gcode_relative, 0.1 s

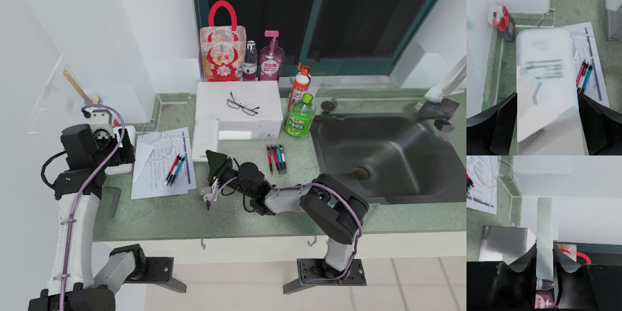R 330 92 188, 50 87 -6, 3 5 100, 16. L 307 358 264, 85 7 -52, 8 -100 0, 73. Camera -115 4 920, 52 1 -85, 1 -100 0

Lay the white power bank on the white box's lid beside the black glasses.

T1 G91 G1 X0.0 Y0.0 Z0.0 A0.0 B-0.2 C0.1 S0.0
T2 G91 G1 X0.0 Y0.0 Z0.0 A0.0 B0.0 C0.0 S58.0
